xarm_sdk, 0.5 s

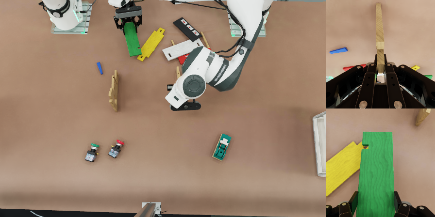R 118 -147 80, 30 1 -95, 27 -96 7, 64. L 460 112 121, -43 -3 -90, 5 -100 1, 11. Camera 891 38 1033, -34 -1 -94, -1 100 0
right.set_servo_cartesian([118.0, -146.6, 79.6, 175.8, -17.1, 16.8])
right.set_gripper_position(609)
left.set_servo_cartesian([460.0, 112.2, 120.6, 179.7, 25.2, 2.6])
left.set_gripper_position(106)

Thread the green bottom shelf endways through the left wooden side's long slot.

right.set_servo_cartesian([183.1, -111.6, 98.2, 178.3, -13.2, 41.8])
right.set_gripper_position(222)
left.set_servo_cartesian([460.0, 112.3, 120.6, 179.7, 25.2, 2.6])
left.set_gripper_position(2)
